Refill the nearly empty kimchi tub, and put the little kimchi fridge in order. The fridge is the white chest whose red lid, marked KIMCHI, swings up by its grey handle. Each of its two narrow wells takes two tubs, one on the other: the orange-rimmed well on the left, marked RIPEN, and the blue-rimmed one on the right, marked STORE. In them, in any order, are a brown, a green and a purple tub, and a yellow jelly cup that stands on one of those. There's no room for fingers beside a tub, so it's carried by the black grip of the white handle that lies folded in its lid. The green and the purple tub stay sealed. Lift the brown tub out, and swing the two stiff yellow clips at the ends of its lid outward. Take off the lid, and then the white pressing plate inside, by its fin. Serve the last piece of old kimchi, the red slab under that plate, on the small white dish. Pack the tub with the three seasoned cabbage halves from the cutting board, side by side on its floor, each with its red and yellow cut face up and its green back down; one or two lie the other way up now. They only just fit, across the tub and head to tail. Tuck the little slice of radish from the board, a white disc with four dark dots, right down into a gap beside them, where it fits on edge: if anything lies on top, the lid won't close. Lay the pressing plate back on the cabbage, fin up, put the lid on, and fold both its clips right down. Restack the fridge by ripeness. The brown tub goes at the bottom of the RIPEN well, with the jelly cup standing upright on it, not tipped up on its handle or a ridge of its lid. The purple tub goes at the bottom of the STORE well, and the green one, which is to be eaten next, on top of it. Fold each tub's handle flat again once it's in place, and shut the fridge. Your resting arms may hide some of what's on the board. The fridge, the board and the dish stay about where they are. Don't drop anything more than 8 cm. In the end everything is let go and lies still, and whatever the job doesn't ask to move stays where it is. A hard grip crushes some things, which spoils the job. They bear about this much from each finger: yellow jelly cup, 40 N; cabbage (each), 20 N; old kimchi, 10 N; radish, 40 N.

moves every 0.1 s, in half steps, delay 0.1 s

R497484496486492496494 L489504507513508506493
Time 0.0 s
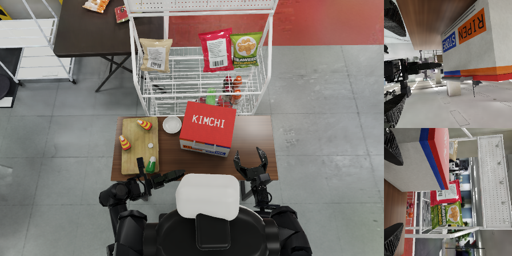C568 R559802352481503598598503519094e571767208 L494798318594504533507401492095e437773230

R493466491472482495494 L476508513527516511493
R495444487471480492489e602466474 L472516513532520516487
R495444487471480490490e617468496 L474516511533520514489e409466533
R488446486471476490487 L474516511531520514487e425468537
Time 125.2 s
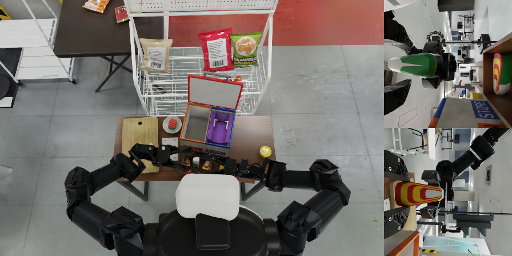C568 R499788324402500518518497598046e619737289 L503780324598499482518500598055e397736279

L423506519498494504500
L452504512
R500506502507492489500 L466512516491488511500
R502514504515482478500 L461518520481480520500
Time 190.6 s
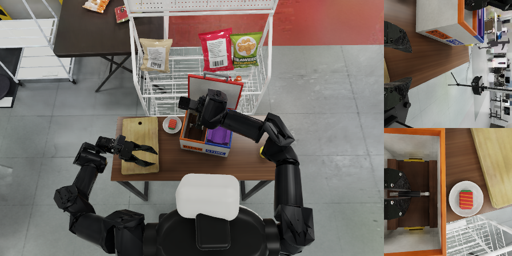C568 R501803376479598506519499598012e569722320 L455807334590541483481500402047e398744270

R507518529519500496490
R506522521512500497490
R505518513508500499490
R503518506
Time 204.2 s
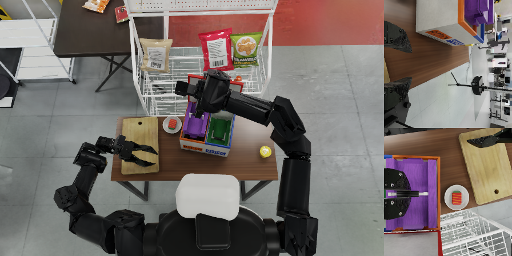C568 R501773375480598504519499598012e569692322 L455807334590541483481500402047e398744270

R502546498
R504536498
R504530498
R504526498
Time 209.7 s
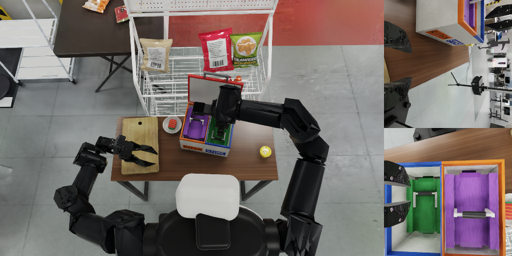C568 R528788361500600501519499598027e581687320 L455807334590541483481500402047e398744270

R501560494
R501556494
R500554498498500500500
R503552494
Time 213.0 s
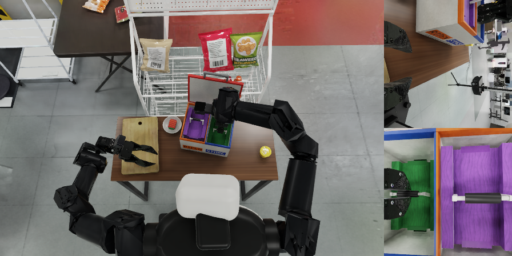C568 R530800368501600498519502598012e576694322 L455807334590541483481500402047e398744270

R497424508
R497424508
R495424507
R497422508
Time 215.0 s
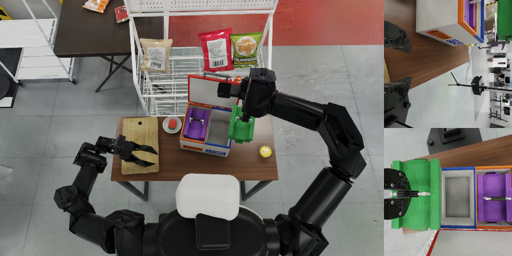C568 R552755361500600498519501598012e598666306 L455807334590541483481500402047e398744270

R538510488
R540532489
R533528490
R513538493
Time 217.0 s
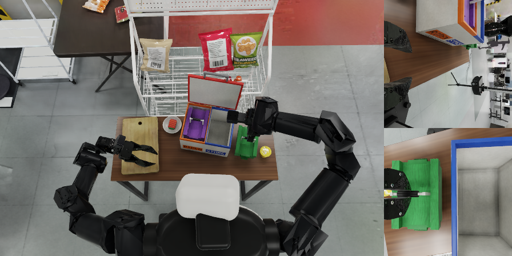C568 R563801357501600498519502598012e608692310 L455807334590541483481500402047e398744270

R495506507
R495504507
R495506507
R495506507
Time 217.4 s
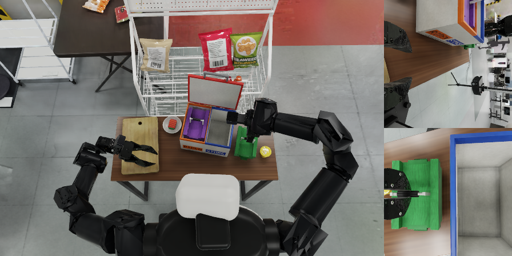C568 R563804357501600498519501598012e607693310 L455807334590541483481500402047e398744270

R495502507
R495502507
R495504507
R495502505
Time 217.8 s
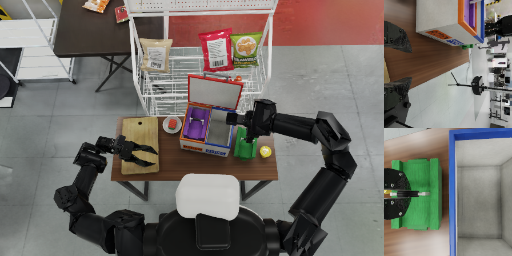C568 R563806358501600499519501598012e607695311 L455807334590541483481500402047e398744270

R496502502502502500517
R494500497500502500517
R496500498498500502514
R496496500500500502507
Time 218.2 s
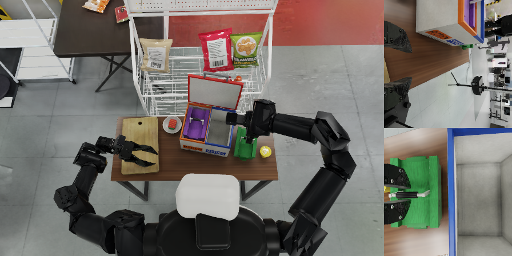C568 R563807358501600500520500598023e607695311 L455807334590541483481500402047e398744270

hold
hold
hold
hold
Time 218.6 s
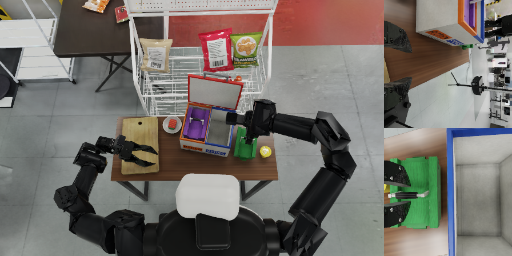C568 R563807358500600500520500598027e607695311 L455807334590541483481500402047e398744270

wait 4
R496460502
R492420503
R459408519503498504500
R430418526505498509500
R412432528503498508500
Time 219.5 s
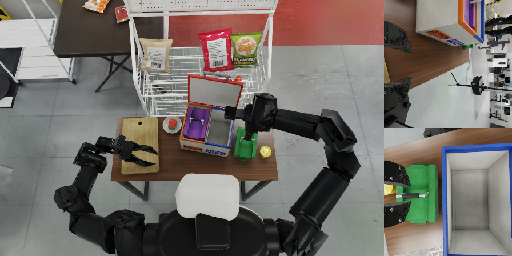C568 R557793359498600499520501598027e605689311 L455807334590541483481500402047e398744270

R408438531503500508500
R416456528503500508500e455500523
R428472526503500508500e461506520
R431484518501500506500
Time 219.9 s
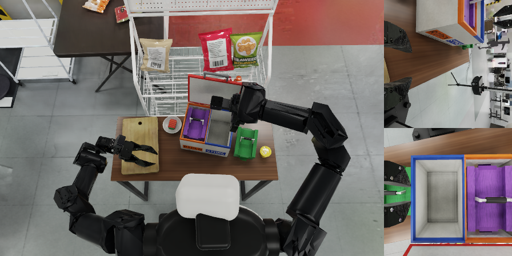C568 R539782364492600501519501598027e597685315 L455807334590541483481500402047e398744270

R458490513
R456492515502500504500
R444494517501502506500
R429490520501500506500
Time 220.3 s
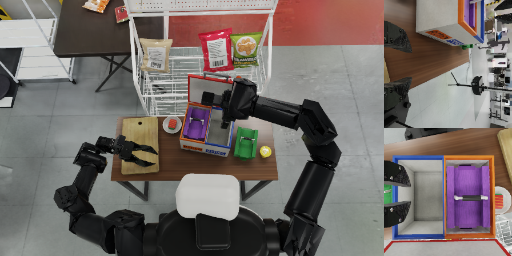C568 R529779367488599502519500598027e590686317 L455807334590541483481500402047e398744270

R456494513
R456496513502500504500
R444494515501502506500
R438494517
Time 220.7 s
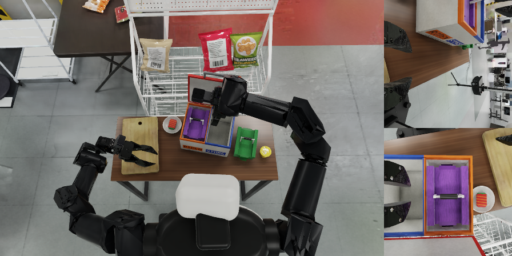C568 R518777370485599503519500598027e582687320 L455807334590541483481500402047e398744270

R454496515500500504500
R464496512
R471496511502500502500
R471498509
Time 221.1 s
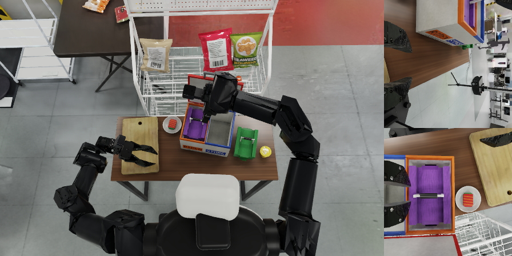C568 R508776373482598503519501598027e574687321 L455807334590541483481500402047e398744270

R479500508
R483500506500500502500
R485500506
R485500504
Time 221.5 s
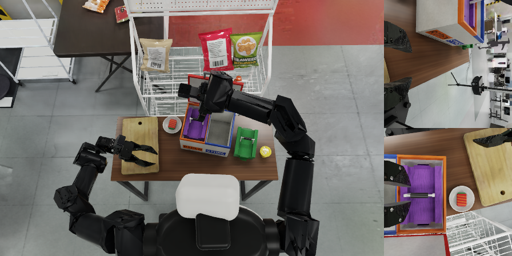C568 R504775374481598503519500598027e570688321 L455807334590541483481500402047e398744270

R483500504
R485500504500502502500
R492502503
hold
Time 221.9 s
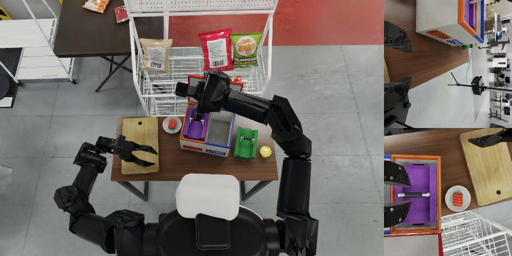C568 R501775375480598503519501598027e568688321 L455807334590541483481500402047e398744270

hold
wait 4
R500518500
R500532500502498500500
R502536498
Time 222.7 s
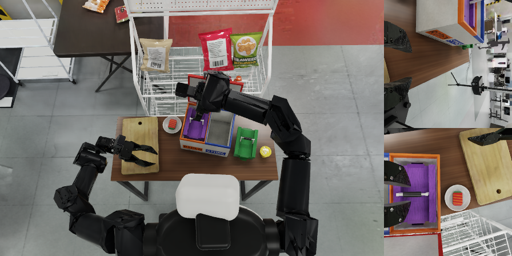C568 R501777375480598504519500598027e568689322 L455807334590541483481500402047e398744270

R502524498
R502520500
R502518500
R504518500
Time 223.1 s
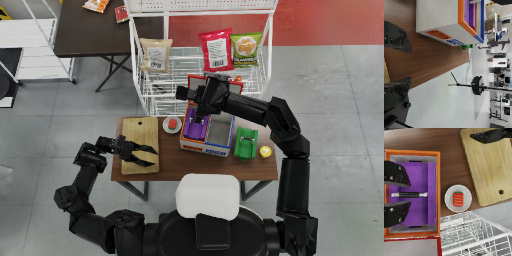C568 R500782375479598504519500598027e568692322 L455807334590541483481500402047e398744270

R502512500
R504512500
R502514500
R502516500e504522502
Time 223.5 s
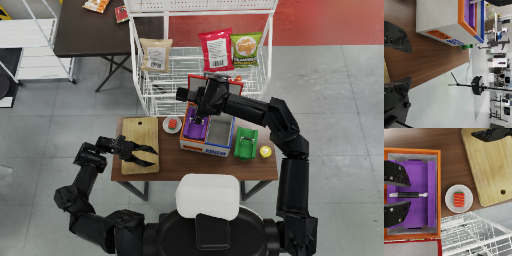C568 R500784375479598504519500598027e568694322 L455807334590541483481500402047e398744270

R504514500e504520502
R498508496498500502473
R498502498500500500473
R500500500500500500480
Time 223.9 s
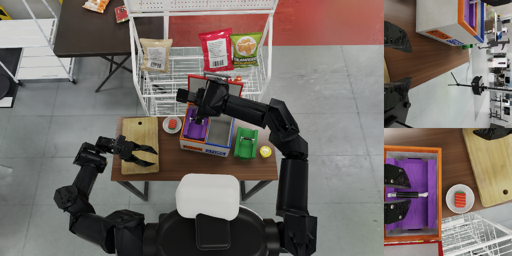C568 R501786375480598504519500598017e569697323 L455807334590541483481500402047e398744270

R500500500500500500489
R500500500500500500489
R500500500500500500489
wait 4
R500488500
R500476500
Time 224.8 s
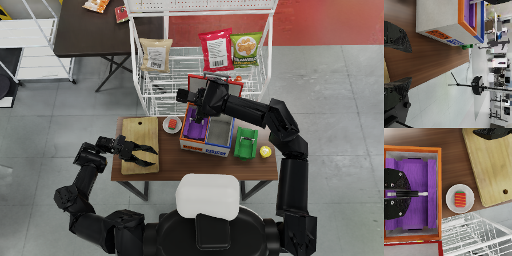C568 R501786375480598504519500598012e569696322 L455807334590541483481500402047e398744270

R500452502
R497432506
R499424510
R499424508
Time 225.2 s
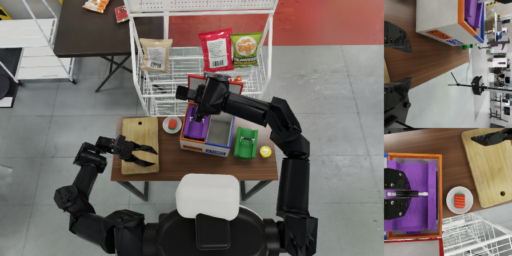C568 R501778374480598503519501598012e569692322 L455807334590541483481500402047e398744270

R497426506
R495424505
R499434506
R503446506
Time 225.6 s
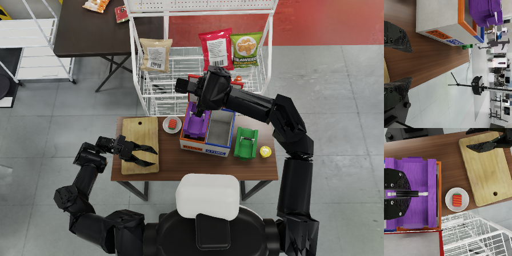C568 R501766374480598503519501598012e569684321 L455807334590541483481500402047e398744270

R532470500
R559486495
R574494491
R547494492
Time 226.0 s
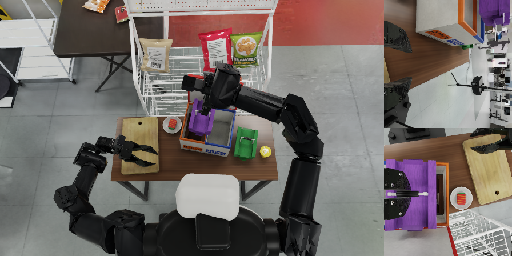C568 R510761373480598503519501598012e576681319 L455807334590541483481500402047e398744270

R541496493
R543496491
R549496494
R537494496
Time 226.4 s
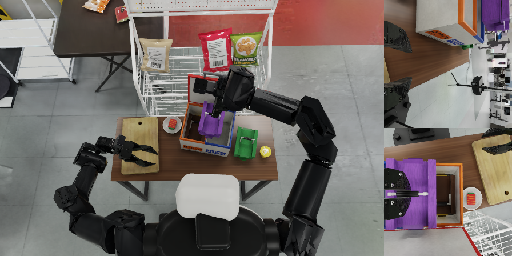C568 R520762370480598503519501598012e586681317 L455807334590541483481500402047e398744270

R529494497
R524494499
R512494501
R508492501
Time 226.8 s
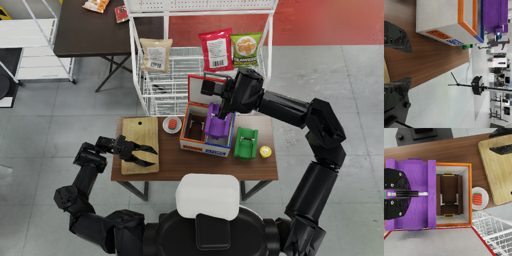C568 R525763369480598503519501598012e592681315 L455807334590541483481500402047e398744270

R510492501
R514492502
R514494502
R514494502
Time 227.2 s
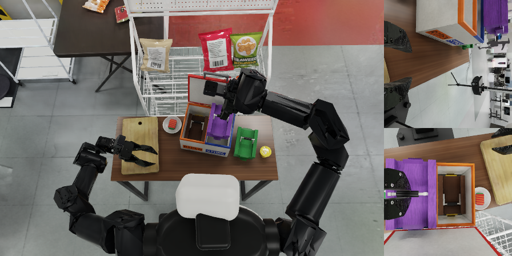C568 R528763369480598503519501598012e594681314 L455807334590541483481500402047e398744270

R512492501e509486491
R504492502e503486494
R501490506
R500492504
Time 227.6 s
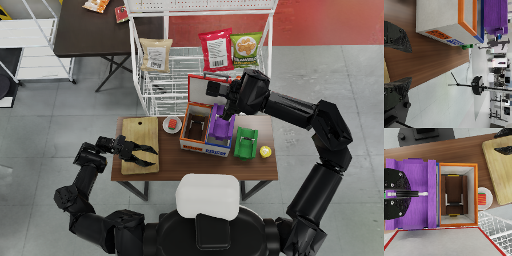C568 R530763368480598503519501598012e596680313 L455807334590541483481500402047e398744270

R498492504
R498492504
R498492504
R498494504
R498496502
R498496502
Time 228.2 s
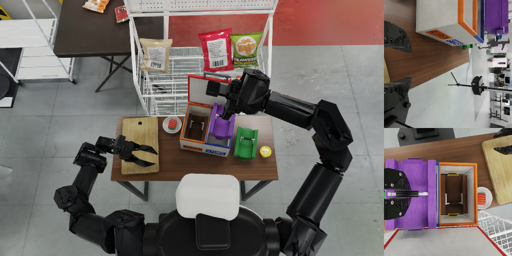C568 R530763369480598504519500598012e596679313 L455807334590541483481500402047e398744270

hold
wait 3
R498516502
R498532504
R498548500
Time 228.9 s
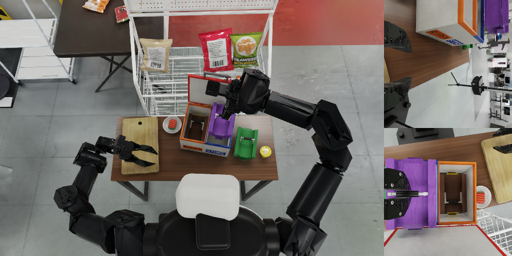C568 R529764369480598504519500598012e596680313 L455807334590541483481500402047e398744270

R500554498
R502556496
R502556496
R504558497
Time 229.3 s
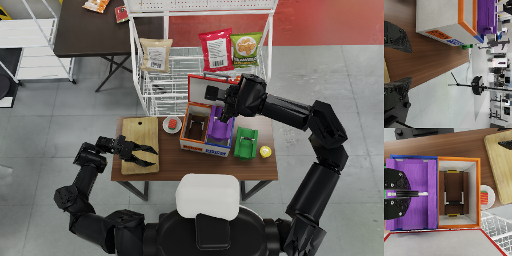C568 R529773370479598504518499598012e596685315 L455807334590541483481500402047e398744270

R504558497
R504558497
R504558497
R502558496
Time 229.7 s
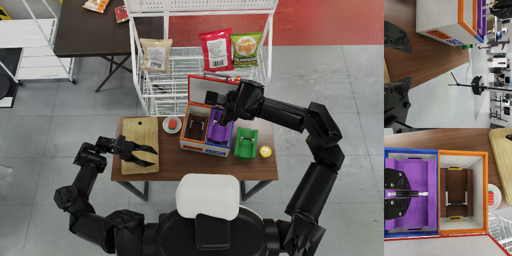C568 R529784370479598504519499598012e596691316 L455807334590541483481500402047e398744270

R503558494e502542504
R503556494e502542502
R501548494
R500534498
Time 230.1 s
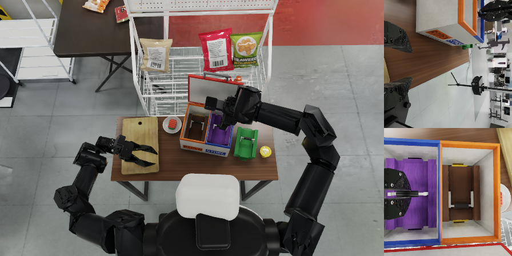C568 R529794370480598504519500598012e595698317 L455807334590541483481500402047e398744270

R498528498
R500528496
R503526494
R502522496
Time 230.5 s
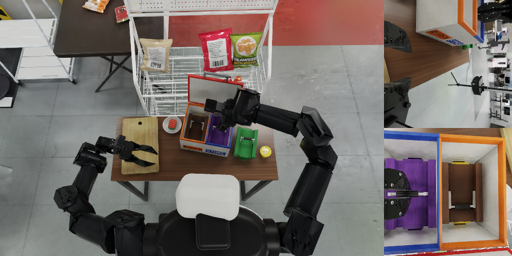C568 R529799370479598504519500598012e595701317 L455807334590541483481500402047e398744270

R502516496
R502516496
R502520496
R502520496
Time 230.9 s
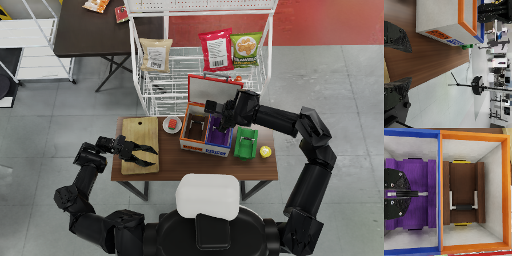C568 R529801370479598504519500598012e595702317 L455807334590541483481500402047e398744270

R500514496
R500508496
R502506496
R502504496
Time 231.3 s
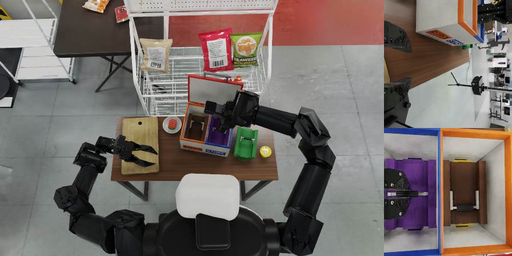C568 R529803370480598504519500598012e594703318 L455807334590541483481500402047e398744270

R502504496
R502506496
R500504498
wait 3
R502504514
R506508531
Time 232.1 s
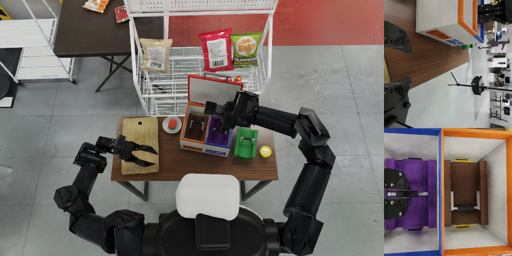C568 R529803370480598504519500598012e594704318 L455807334590541483481500402047e398744270

R508518535
R509524529
R508522519
R507520511
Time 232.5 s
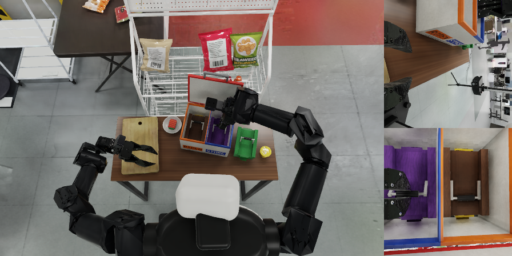C568 R530806376479598504518500598012e591705319 L455807334590541483481500402047e398744270

R505520507
R505520505
R504520502
R504514500
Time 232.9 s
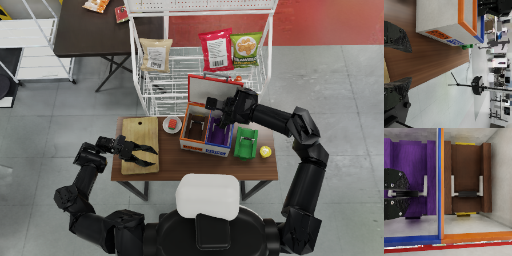C568 R530809378479598504518500598012e590707319 L455807334590541483481500402047e398744270

R504514498
R504518498
R504516498
R504510498500500500517
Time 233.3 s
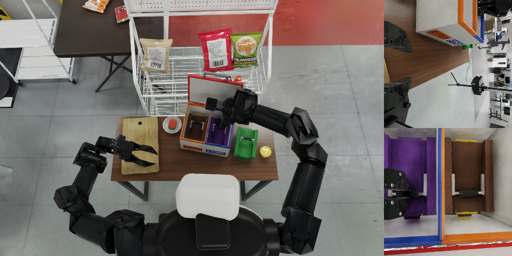C568 R530811378479598504519500598012e589708319 L455807334590541483481500402047e398744270

R502506498500500500517
R504506497498500500514
R505506495498500500507
R504506497
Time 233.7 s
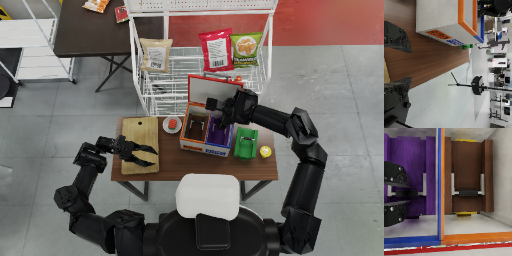C568 R530811378479598504518500598026e589708319 L455807334590541483481500402047e398744270

R504506497
R502504496
hold
hold
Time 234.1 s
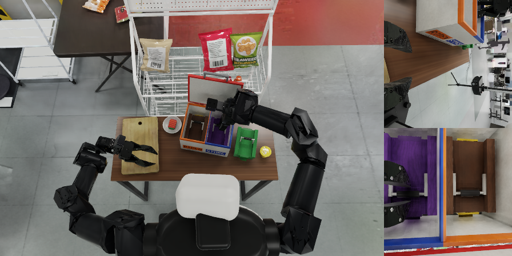C568 R531812378479598504518500598027e590707319 L455807334590541483481500402047e398744270

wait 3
R500458500
R500414500
R497386510
R493384509
R497410506
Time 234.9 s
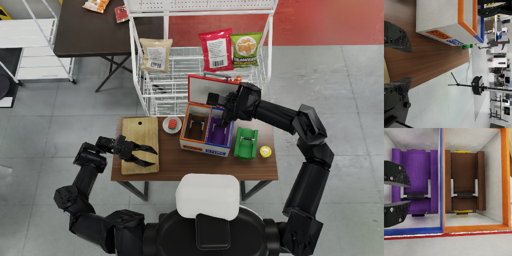C568 R531796377479598503519501598027e592700318 L455807334590541483481500402047e398744270

R504432502502500498500
R530462483501500494500
R550480472501500492500e543490481
R560492467499502492500e547498479
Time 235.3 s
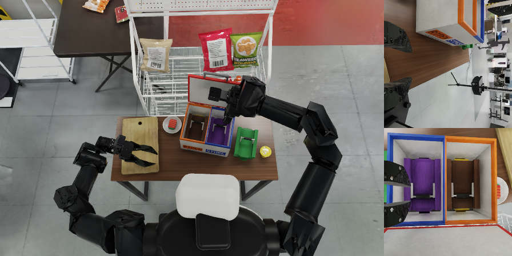C568 R536785375482598503519500598027e596692316 L455807334590541483481500402047e398744270

R553496464499500492500
R557498465499498490500
R559502465499500490500
R554520468499500492500
